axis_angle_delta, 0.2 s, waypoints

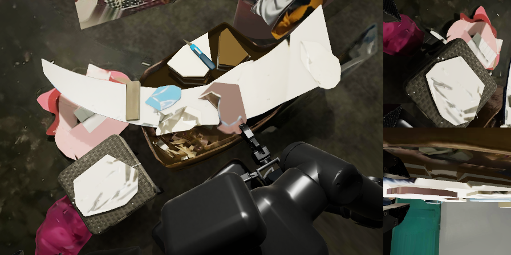R 200 -321 39, 97 -19 -17, 17 1 99, 13. L 310 471 203, 36 -35 -87, -70 -71 -1, 82. Camera 151 -6 1142, 16 -14 -98, -65 -76 0

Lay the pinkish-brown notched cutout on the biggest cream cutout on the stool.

right position: -0.2 0.2 2.8; rotation: -0.26 -0.96 0.06 4.4; gripper: 0.0
left position: 0.0 0.0 0.0; rotation: 0.81 0.58 0.07 0.1
